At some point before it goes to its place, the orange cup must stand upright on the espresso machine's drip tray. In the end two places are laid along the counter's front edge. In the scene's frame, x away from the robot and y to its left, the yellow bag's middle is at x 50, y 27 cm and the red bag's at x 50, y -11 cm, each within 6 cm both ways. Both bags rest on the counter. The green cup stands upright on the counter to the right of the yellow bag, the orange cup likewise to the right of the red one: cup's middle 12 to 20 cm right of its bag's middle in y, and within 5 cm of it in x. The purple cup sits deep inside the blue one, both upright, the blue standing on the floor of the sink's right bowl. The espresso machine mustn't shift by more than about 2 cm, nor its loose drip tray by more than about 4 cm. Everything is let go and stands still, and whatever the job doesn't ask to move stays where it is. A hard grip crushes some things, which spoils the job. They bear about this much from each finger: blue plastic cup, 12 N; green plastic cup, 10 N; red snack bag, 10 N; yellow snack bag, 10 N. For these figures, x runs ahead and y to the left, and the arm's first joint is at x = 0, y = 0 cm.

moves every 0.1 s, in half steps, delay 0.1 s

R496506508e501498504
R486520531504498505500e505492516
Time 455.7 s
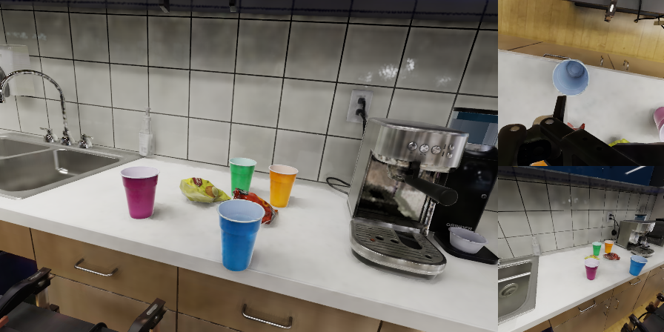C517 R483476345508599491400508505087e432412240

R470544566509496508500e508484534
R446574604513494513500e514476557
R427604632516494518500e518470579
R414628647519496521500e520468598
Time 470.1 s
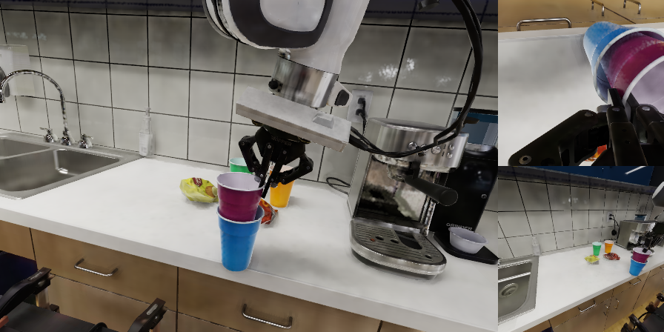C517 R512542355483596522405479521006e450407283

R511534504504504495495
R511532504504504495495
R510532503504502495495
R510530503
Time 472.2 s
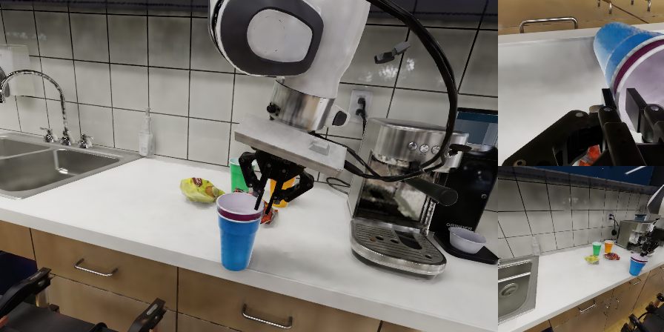C517 R513549356485596523405480523021e453408289

R498512501500500500515
R498520504499500498507
R496526505
R495530504
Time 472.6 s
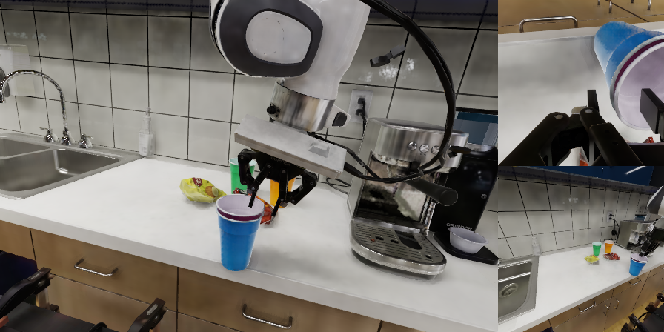C517 R513550356485596524405480523041e453408290

R494530505496500501500
R496530505
R498528507
R500526510
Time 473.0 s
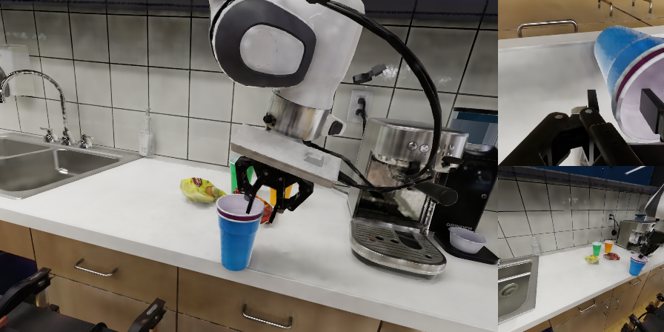C517 R512553356485596523405480523041e454409293

R501522512
R501516512
R503512510
R503508510
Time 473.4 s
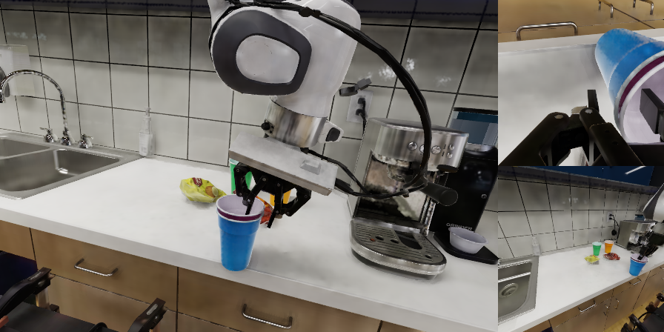C517 R512556356485596522405480523041e455410295

R502506509
R502506509
R502506509
R503506508
R502504503
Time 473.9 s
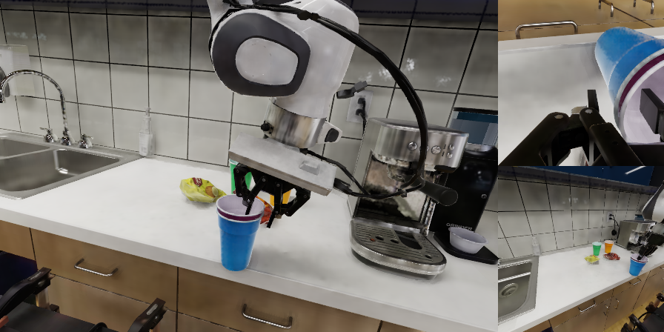C517 R512556357485596522405480523041e455410296

R503502500
hold
hold
hold
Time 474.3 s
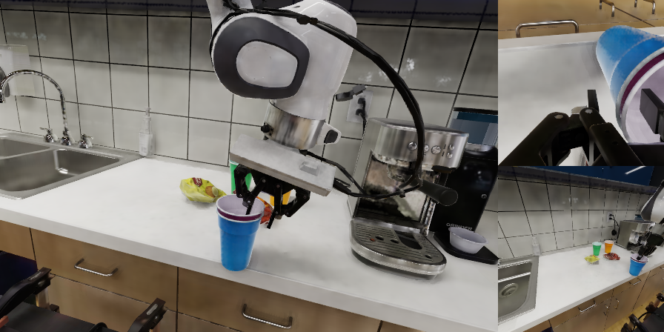C517 R512557358485596522405480523041e455411297

hold
hold
hold
hold
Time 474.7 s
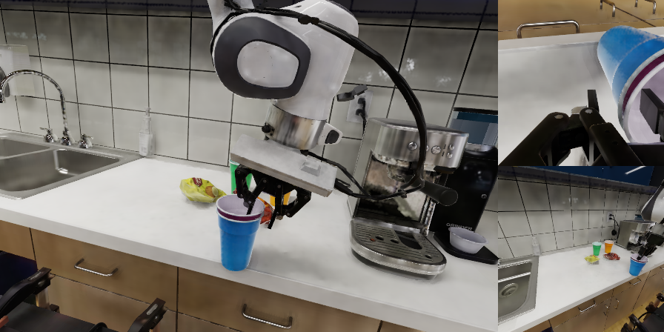C517 R512557357485596522405480523041e455411297

R498498501498498501470
R499498498498498501470
R499496498498498501473
R499498498498500501482
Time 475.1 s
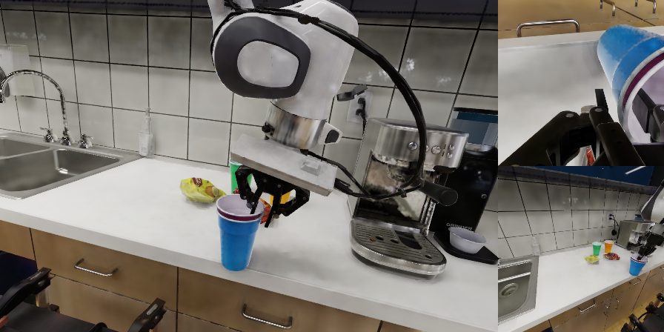C517 R512557358485596522405480523024e455411297

R498496497498500501491
R498496497
R492496499500500507500
R486494501502500516500
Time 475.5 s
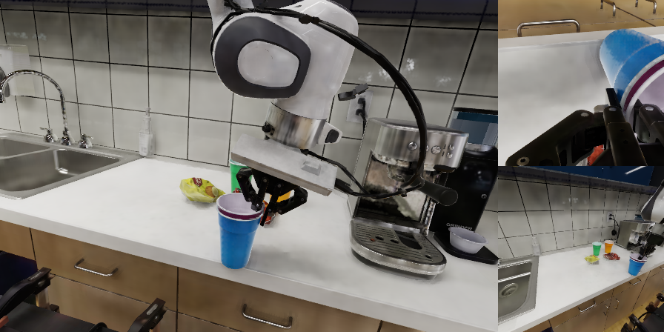C517 R512557358485596522405480523010e455411297

R480492503504500522500
R481492505505500526500
R480492507508500527500
R479494509509500528500
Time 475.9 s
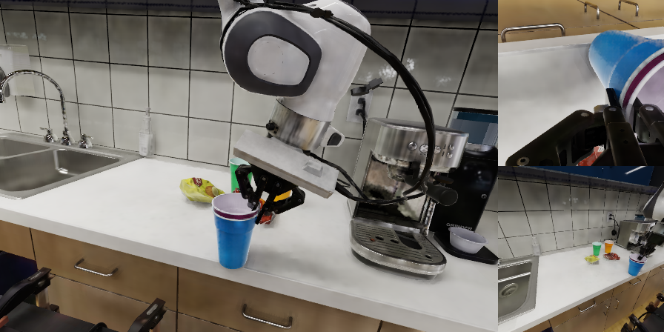C517 R510555357476594523407471522010e456411297

R479486509507500525500
R477478510506500521500
R477460513504500512500
R471444512503502508500
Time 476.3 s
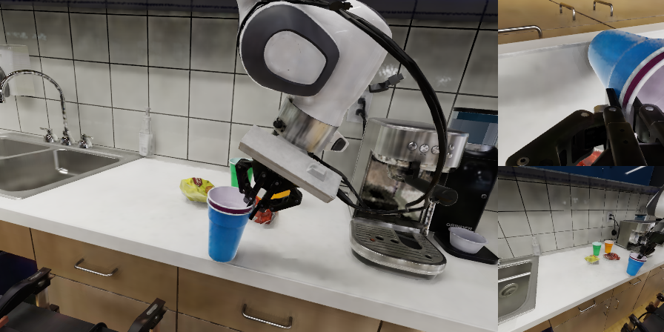C517 R507553358466591525410461521010e457411296

R475450510502502506500
R475460504
R479476499
R481488495
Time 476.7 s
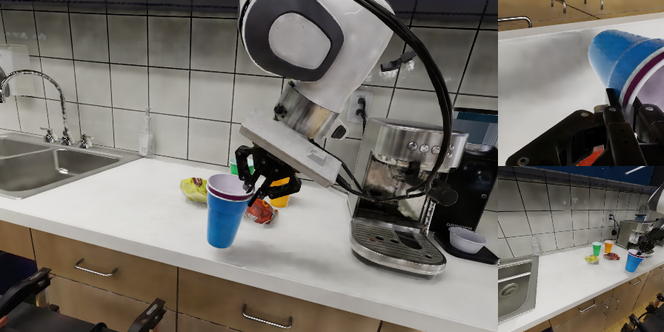C517 R506548360465590527411459520010e456410293

R481494492
R481496492
R482494493
R488494494
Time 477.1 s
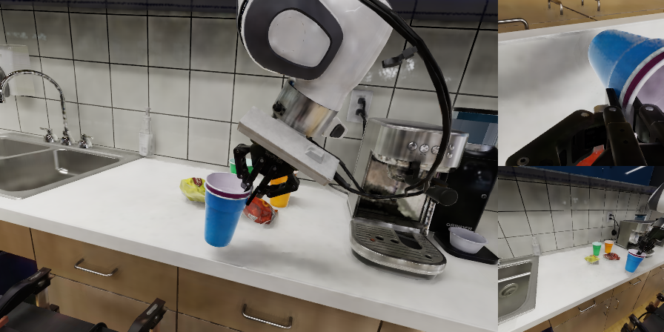C517 R504547360464589526412458521010e455409292

R495494496
R499496498
hold
hold
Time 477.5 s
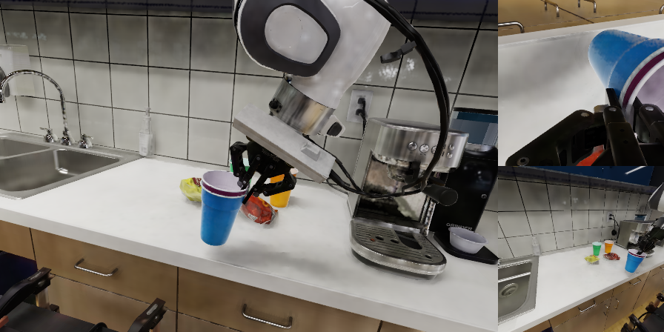C517 R503546359464589526412458521010e454409291

hold
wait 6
R475502514499502498500
R449502529499504498500
R446502531
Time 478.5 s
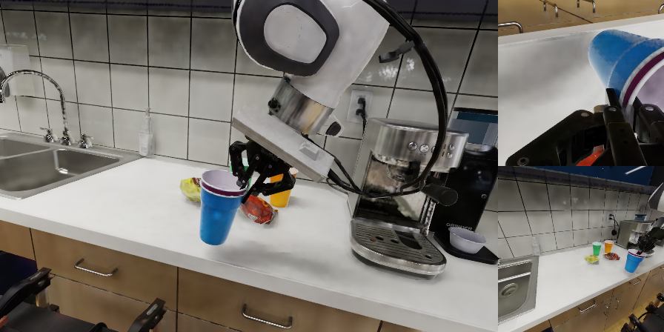C517 R501547360463589526412457522010e454409291

R435500540501508494500
R431500545502510493500
R422498550502512493500
R439496539504510495500
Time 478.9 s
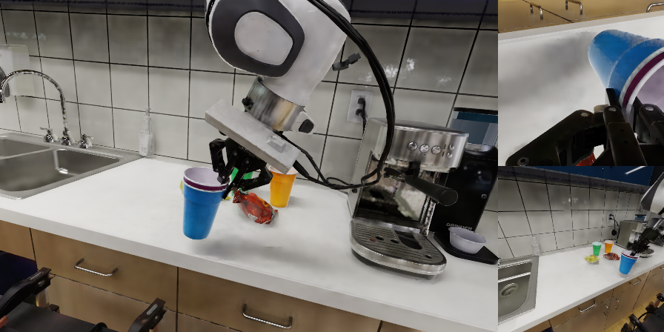C517 R492547365463590524412458523010e452408291

R436496539504512495500
R435496540505512494500
R426498545505514494500
R440498536504512495500
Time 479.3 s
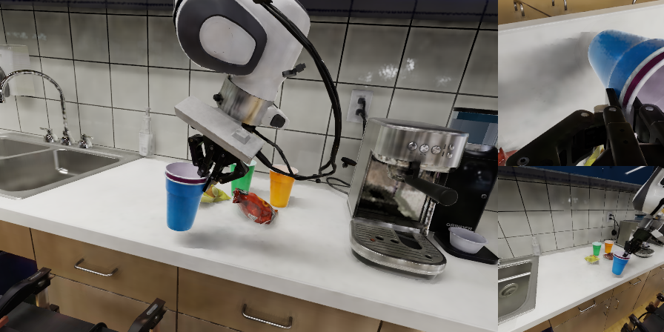C517 R481547371465590525413459526010e449407290

R438498538504512495500
R436498539504512495500
R427498546504512495500
R440498536504510495500
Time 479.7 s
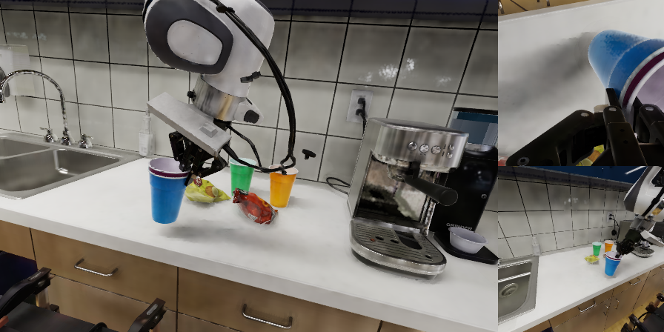C517 R470547377467591526413460530010e446407290

R438498538502510493500
R436498539502512493500
R427500543504514495500
R441500535504512495500
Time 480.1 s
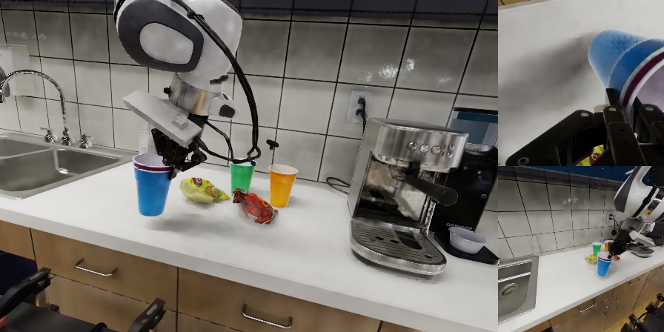C517 R458547384469591527414462533010e443407291

R440502534502510496500
R438506538501512494500
R430506544501512494500
R442508540502510496500
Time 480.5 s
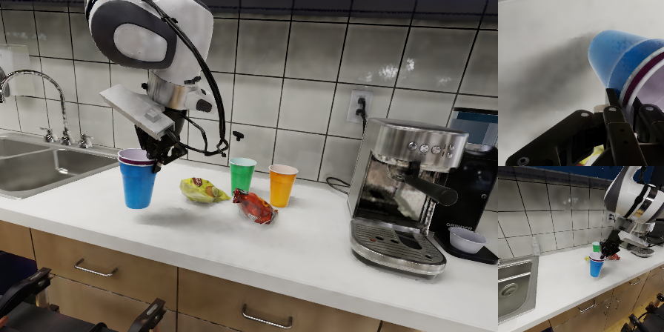C517 R449546388471592527414463535010e441407292

R440510544502510496500
R441512551502512496500
R431512558499514496500
R442514552500512497500
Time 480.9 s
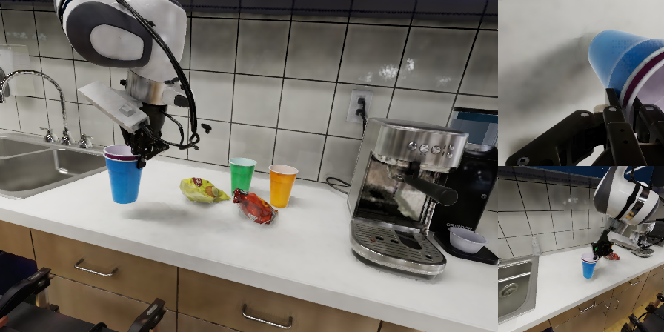C517 R439545393473592528415464538010e438407293

R440514554499510496500
R439514555501510494500
R430514559501510494500
R441514551501508494500
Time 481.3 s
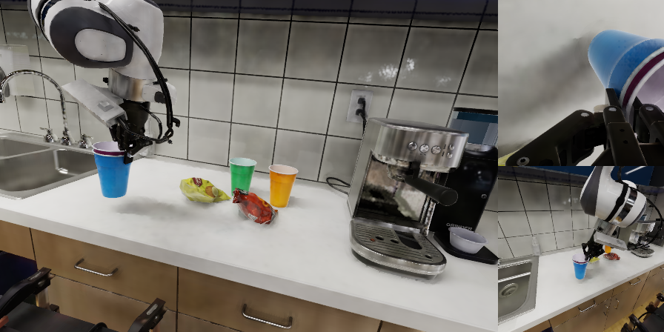C517 R429545399475593529417464542010e436408297

R439516552499508496500
R436516554499508496500
R428516560499510496500
R439516552500508497500
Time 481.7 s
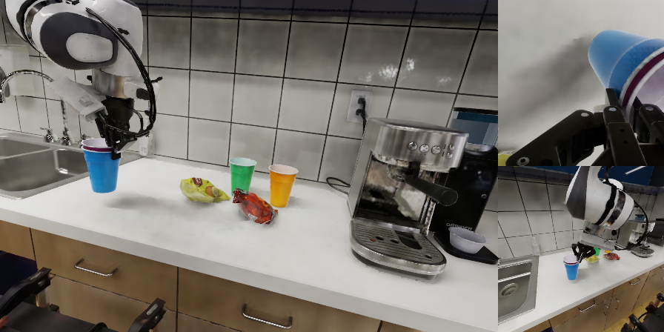C517 R418545404477593528417466545010e433410301

R435518553500508497500
R434518556502508496500
R426516562502510496500
R442516552500508497500
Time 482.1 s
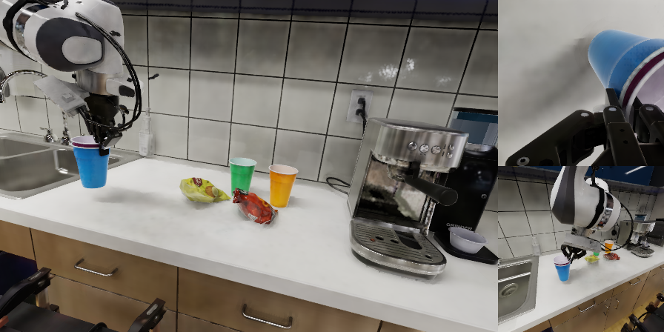C517 R406545411480594529418468548010e430412306

R439518555500508497500
R436518557500510497500
R426518562500510497500
R439520552500508497500
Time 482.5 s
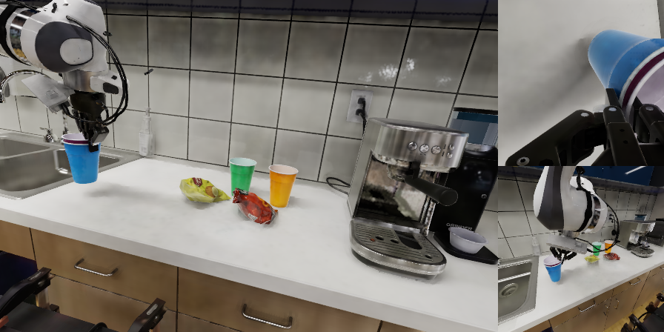C517 R398545416481594529420468551010e426414310

R436520552499508498500
R433520554498508497500
R424520559498508497500
R437520549496506498500
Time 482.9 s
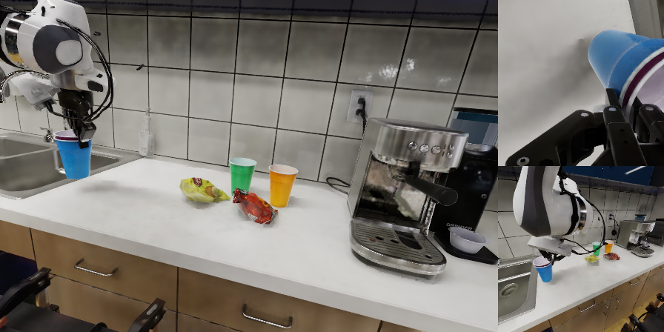C517 R387545422483594531422469553010e421417313

R434522548495506496500
R433524551495508496500
R426522557495508496500
R437522549495506496500
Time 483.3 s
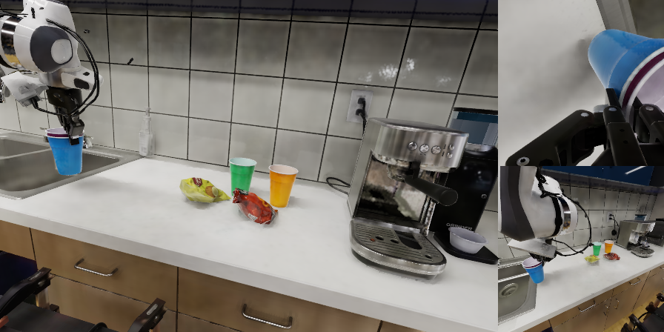C517 R377545428485594531423469556010e415421317

R434526548495506496500
R431528551496506495500
R421530555496508495500
R435530547496506495500
